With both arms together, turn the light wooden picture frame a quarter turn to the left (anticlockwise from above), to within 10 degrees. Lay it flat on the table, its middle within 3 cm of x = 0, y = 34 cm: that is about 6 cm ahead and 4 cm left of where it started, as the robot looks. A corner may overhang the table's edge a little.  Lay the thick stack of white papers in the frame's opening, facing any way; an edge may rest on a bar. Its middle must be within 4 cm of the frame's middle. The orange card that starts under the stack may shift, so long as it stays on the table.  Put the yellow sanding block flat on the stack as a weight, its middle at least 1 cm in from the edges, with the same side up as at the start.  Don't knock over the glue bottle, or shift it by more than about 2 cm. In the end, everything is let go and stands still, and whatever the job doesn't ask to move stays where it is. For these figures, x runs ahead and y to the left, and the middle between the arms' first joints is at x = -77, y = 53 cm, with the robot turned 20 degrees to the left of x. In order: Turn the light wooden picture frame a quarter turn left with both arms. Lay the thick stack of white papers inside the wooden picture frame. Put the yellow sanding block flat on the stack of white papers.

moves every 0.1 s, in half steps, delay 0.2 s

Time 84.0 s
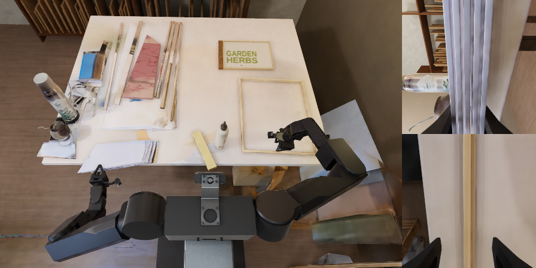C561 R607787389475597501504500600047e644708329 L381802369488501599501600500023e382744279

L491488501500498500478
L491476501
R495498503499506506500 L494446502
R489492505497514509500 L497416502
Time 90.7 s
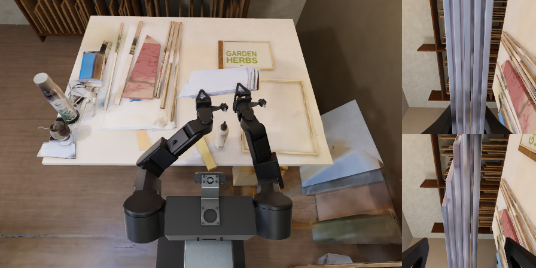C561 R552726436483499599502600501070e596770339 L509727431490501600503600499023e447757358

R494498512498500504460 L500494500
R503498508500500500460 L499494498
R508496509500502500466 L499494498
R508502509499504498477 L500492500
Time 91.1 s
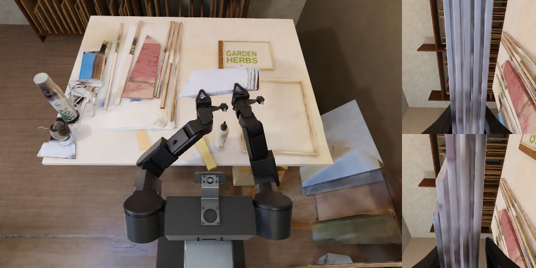C561 R550725439482499598502600501023e592770341 L509727431490501600503600499023e447757358

R508502509499504498478 L500492500
R506504508497502499478e489502502 L500492500502500499540
R506504508e489502502 L500492500502500499540
R510502508 L500494500503500501540
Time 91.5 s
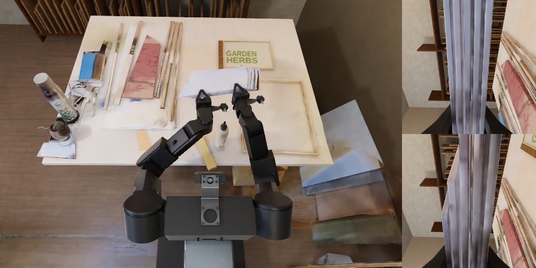C561 R550725439482500598503600501023e592770341 L509727431490501600503600499027e447757358

R507492507 L500502500499500503532
R507492507 L500510500497500502517
R509488506 L502512499497500502508
R508486504 L500514500
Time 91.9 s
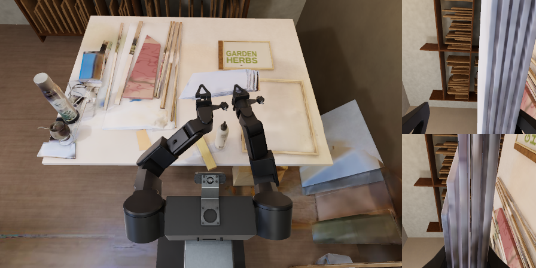C561 R550728440482503598503600497023e591771341 L509724431491499600504600501075e447757358

R508486504 L502514499
R508486504 L501514502
R508486504 L503514491
R508486504 L502516479
R507488503 L507516454e507530478
R505490504 L511522434494504502500e510542469
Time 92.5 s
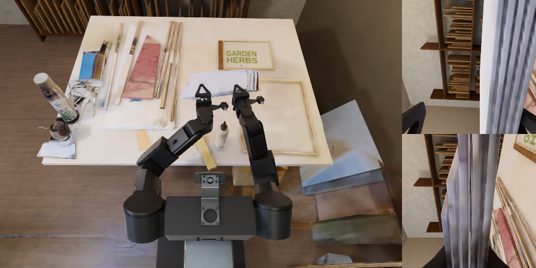C561 R550728440482503598503600498023e591771341 L508724430490499599504600502079e447757358

R514500503500506500490 L511526434488512503500
R521506502501510502490 L507528449481516508500
R541520503499518506490 L490538478473520514500
R556538503494526509490 L482546498466526518500e469504490
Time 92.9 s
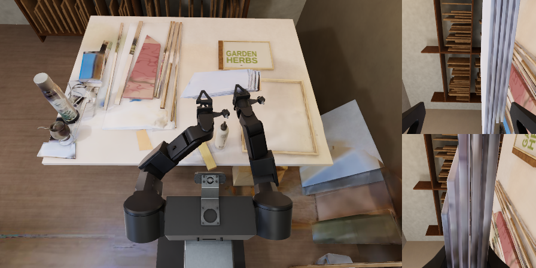C561 R553729441487503599503600497023e590772340 L511723419496503600501600498080e448761355

R574556505492534513490 L463548520464526525500e456486499
R584562506493538515490 L457546532459528526500
R588564505490538514490e457530473 L453540542460528527500
R588566505489538512490e455524480 L449546550459524528500
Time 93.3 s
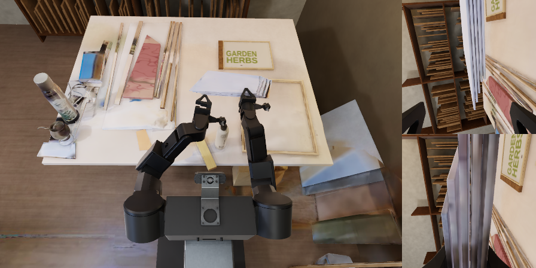C561 R568740442510508599495600492023e587776336 L511729418520527594484596476080e443758356

R583562504490538517490 L450558547454524529500
R580562503489538512490 L450562544452526528500e424396528
R584562503488538511490 L450564540453524527500e423382526
R583564501486538512490 L440572536455522533500
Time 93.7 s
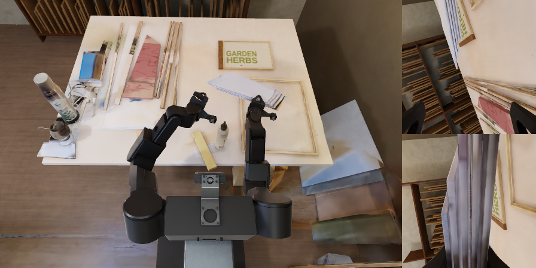C561 R587754442537518591484598487023e580780332 L509733423537554576462583460080e435743362

R582560502485538510490 L456586521452524528500
R578550504485536510490 L463592513450522527500e478390517
R578540507487536509490 L460596501450520527500e486384515
R579540506488536508490 L450596505454516529500
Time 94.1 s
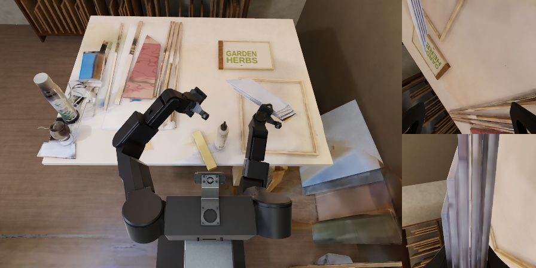C561 R605770440559533573473594480023e577780333 L509743423544578545438563453080e428721368

R571542507488532508490 L460608491451514524500
R563546507488528508490 L469618480450514522500
R549538508492520506490 L483618475450516522500e570452525
R537530508492514503490 L492614471453518523500e594460528
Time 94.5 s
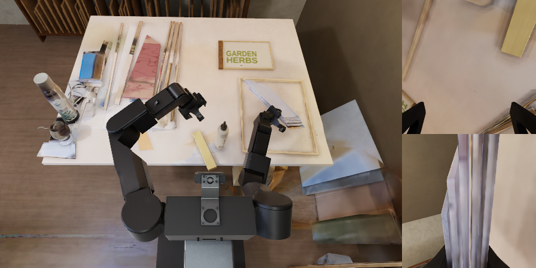C561 R618780439572542555463591479023e576778337 L505756421538591517423541451080e431704371

R529518507497510499490 L487606477458516524500
R521510510 L481606479457514522500
R515508507 L478594486465508519500
R514516503 L480580492471504518500
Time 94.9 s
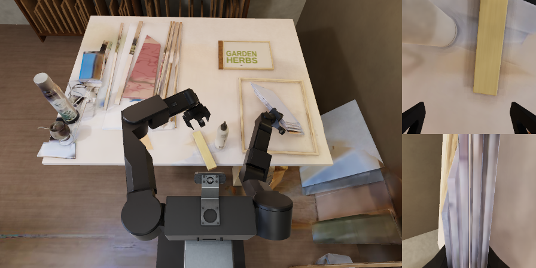C561 R623789439575547546458588479023e576776340 L509777411527593475410515460080e450697376

R513514501 L479558495479500512500
R512512499 L477556499488496511500
R512510499 L477538499492494506500
R512510499 L478528503496492505500
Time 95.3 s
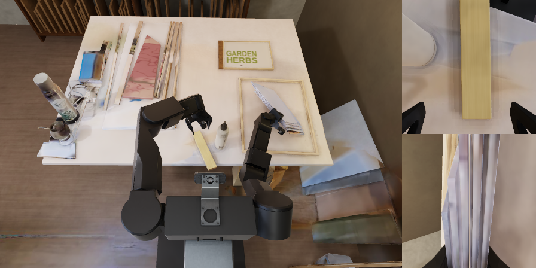C561 R624790440576545546459589481023e576775341 L509783409519591462406505465080e462699377

R511508498 L481522504498494504500
R511508498 L481522501496494505500
R511508498 L481522501496494505500
R511508498 L484522501498494504500
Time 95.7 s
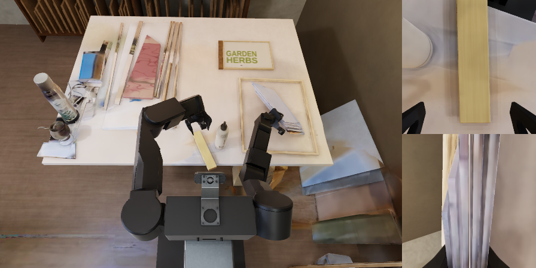C561 R624790440576545546459589481023e577775341 L509785409518590461406503465080e463700378

R511508498 L482522502498494504500
R511508498 L484522501498492504500
R508508497 L484522501498492504500
R505506497 L484520499497494502500
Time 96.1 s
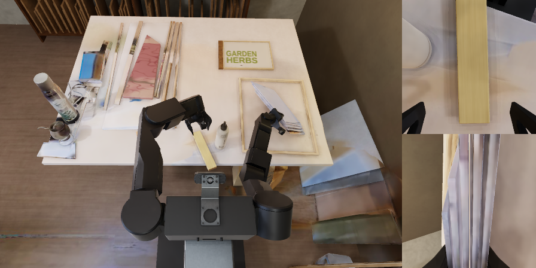C561 R624790440576545547459589481023e577775341 L509785409518590461406503465080e464700378

R503506498 L484522499495494503500
R503504498 L483522500495494503500
R502504499 L484520501497494502500
R502504499 L481522501498492504500
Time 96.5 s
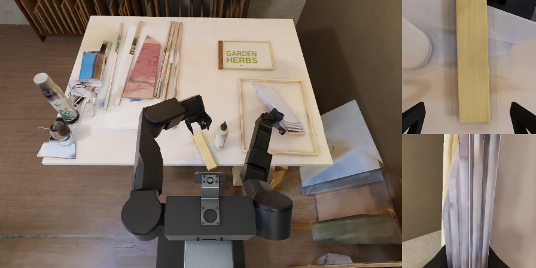C561 R625791440576544547460590481023e577775341 L509785409518590461406503465080e464700378

R502504499 L481522501498492504500
R501504497 L482522498497494502500
R501504497 L482522498495494503500
L482522498495494503500
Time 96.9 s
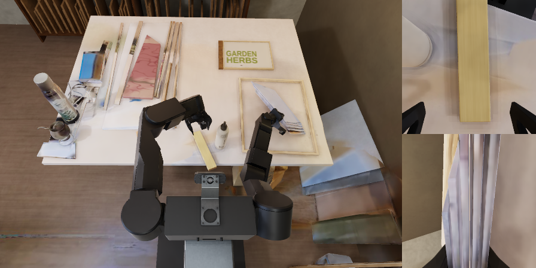C561 R625791440576544547460590481023e577775341 L509785409517591461406503465080e464700378

L482522498497494502500
L481522501498492504500
L482522498495492503500
L482522498495494503500
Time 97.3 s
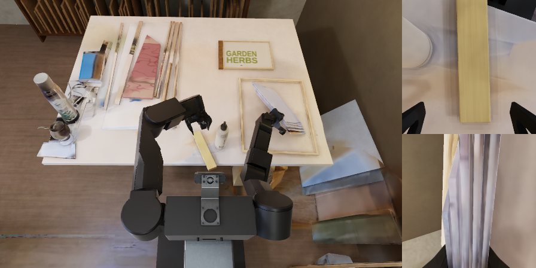C561 R625791440576544547460590481023e578775341 L509785409517590461406503465080e464700378

L482522498497494502500
L483522500497492502500
L482522498495492503500
R500500500500500500523 L482528498495494503500
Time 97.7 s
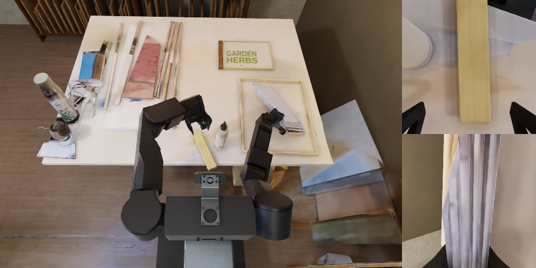C561 R625791440576544547460590481023e578775341 L509785409517590461406503465080e464700378

R500500500500500500523 L482534498497494502500
R498500501498500501524 L481554496495492503500
R501494504499500503507 L481570494493492505500
R505496507499500506514 L481582494495490506500
R507496510497500509512 L483584492495492506500
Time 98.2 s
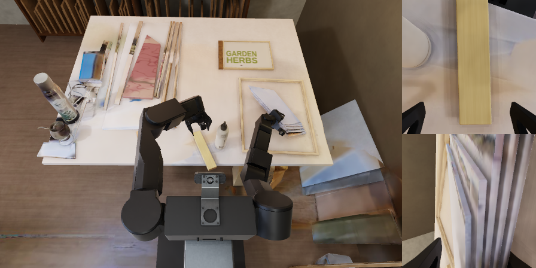C561 R625795439575548545458588476048e578775341 L509789409518590461406503465080e465703377

R507490514497500509518 L479576495495492506500
R504486517497500509512 L478572496495490506500e508560494
R503486515498500508510 L479556498496492505500e501550494
R502490513501500504505 L487544492494490499500
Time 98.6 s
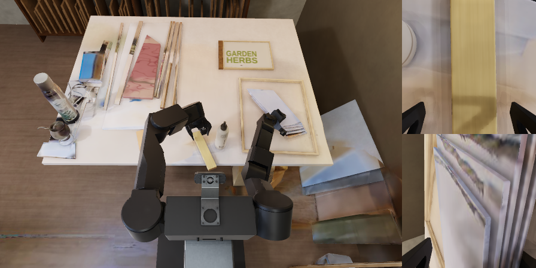C561 R626796439572555542453583471069e579773342 L508800409515591460406500465080e468710377

R495492506 L487530495497492502460
R488494501 L484524499497492502460
R475494493 L484526499497494502460
R460492488 L485528496497494502460
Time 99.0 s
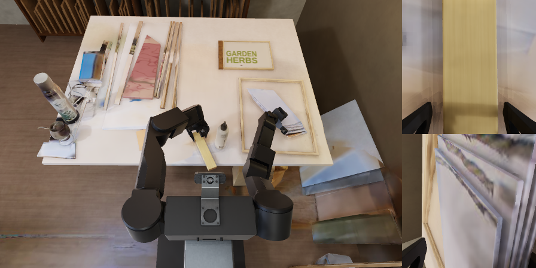C561 R627796440571557541451582470074e579773343 L508803408517590460407501464046e468714377

R449492482 L484528494498494504460
R438492484507498503500 L484528491496494505460
R438486484507496503500 L485516493495494503460
R441480485 L485504493497494502490
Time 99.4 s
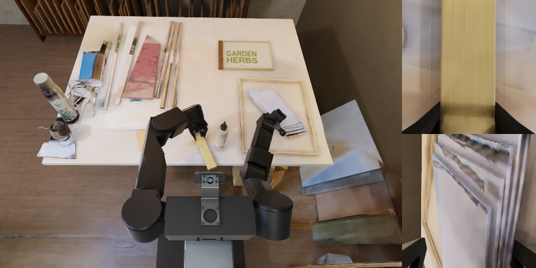C561 R622796435572557540451582470074e576775341 L508803409517590460407502464046e468714377

R445456484 L484468491497494502490
R448434485504496499500 L483438485494494499490
R453414488508488494500 L475404488495490493490
R458410488509480489500 L460396488496486491490
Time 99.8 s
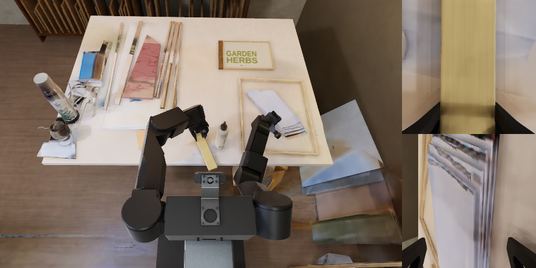C561 R615793431571559539451581468074e570778337 L510800406516590459407500464046e466712377

R465426478508470480500 L455396470491482484490
R469436475509460474500e554526448 L457396455489482481490
R481446469507454468500e584524435 L457394452491480480490
R491444470508452465500 L458392456491478480490
